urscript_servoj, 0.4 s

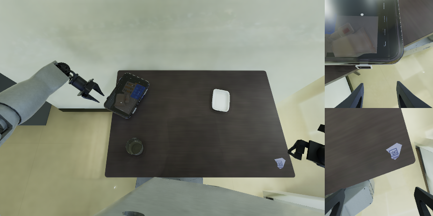R joints 59 -65 -29 127 -122 -47 -59, 279 -448 205, 9 -2 -100, -25 -97 0, 89. L joints 29 56 -54 -57 19 -37 82, 469 440 61, -25 -67 -70, -94 33 2, 42. Torso joints -186. Base. Head 8 69. Camera 153 67 826, 37 5 -93, 13 -99 0
servoj([1.0283, -1.1277, -0.5084, 2.2216, -2.1367, -0.8147, -1.0371]) # right
rq_move(3) # right
servoj([0.5041, 0.9796, -0.9347, -0.9994, 0.3241, -0.6462, 1.4338]) # left
rq_move(136) # left
set_torso([-0.186])
set_base([0.000, 0.000, 0.0000])
set_head([0.1360, 1.1967])

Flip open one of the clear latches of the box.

servoj([0.5088, 0.9738, -0.9332, -1.0010, 0.3195, -0.6406, 1.4222]) # left
rq_move(137) # left
set_base([0.000, 0.000, 0.0005])
